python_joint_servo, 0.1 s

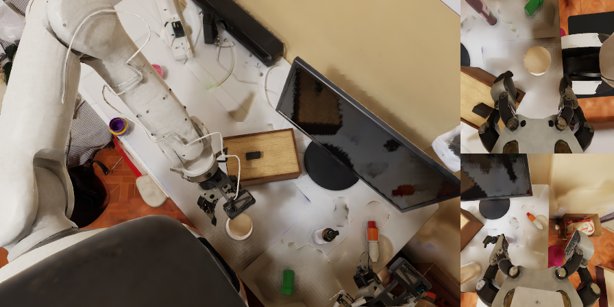R joints -89 -75 91 -126 -74 2 64, 456 -246 193, 79 12 -60, 12 -99 -3, 120. L joints 157 49 -119 -119 28 -5 2, 267 88 119, 1 -64 -77, -100 -1 0, 86. Camera 200 -2 1041, 17 22 -96, 79 -61 0
right.servo_j([-1.552, -1.315, 1.587, -2.192, -1.290, 0.034, 1.125])
right.gripper.move(0.120)
left.servo_j([2.738, 0.851, -2.069, -2.075, 0.481, -0.096, 0.036])
left.gripper.move(0.086)

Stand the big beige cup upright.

left.servo_j([2.739, 0.872, -2.062, -2.073, 0.469, -0.081, 0.045])
left.gripper.move(0.085)
